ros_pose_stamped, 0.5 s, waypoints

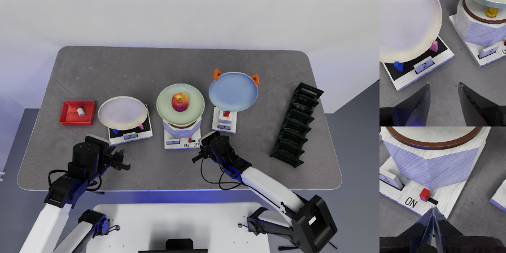R 308 -89 93, 62 41 -67, 53 -85 -3, 0. L 241 213 209, 66 -25 -71, -35 -94 1, 30. Camera -1 -6 942, 41 -4 -91, -2 -100 3
right_pose: {position: {x: 0.3081, y: -0.0893, z: 0.0930}, orientation: {x: -0.881, y: -0.245, z: -0.386, w: 0.123}}
right_gripper: {position: 0.0000}
left_pose: {position: {x: 0.2406, y: 0.2127, z: 0.2085}, orientation: {x: 0.910, y: -0.163, z: 0.375, w: 0.071}}
left_gripper: {position: 0.0300}

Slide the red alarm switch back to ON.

right_pose: {position: {x: 0.2718, y: -0.2364, z: 0.1678}, orientation: {x: -0.920, y: -0.074, z: -0.383, w: 0.029}}
left_pose: {position: {x: 0.2405, y: 0.2127, z: 0.2084}, orientation: {x: 0.910, y: -0.163, z: 0.374, w: 0.072}}
left_gripper: {position: 0.0311}
